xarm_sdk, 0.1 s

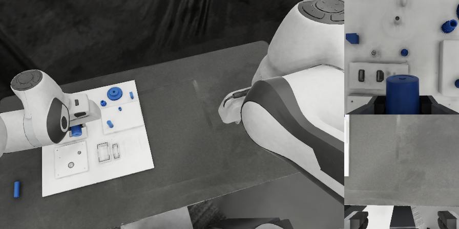R 325 -249 316, -4 -1 -100, -1 -100 1, 78. L 544 242 90, 1 1 -100, -1 -100 -1, 32. Camera 167 8 790, 41 -12 -90, -30 -95 -1
right.set_servo_cartesian([325.2, -249.0, 316.0, 179.4, 2.1, -0.3])
right.set_gripper_position(846)
left.set_servo_cartesian([543.9, 242.5, 89.9, -179.6, -0.3, -0.7])
left.set_gripper_position(352)

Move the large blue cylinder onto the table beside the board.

left.set_servo_cartesian([567.3, 272.4, 85.0, -180.2, 0.0, -1.6])
left.set_gripper_position(301)
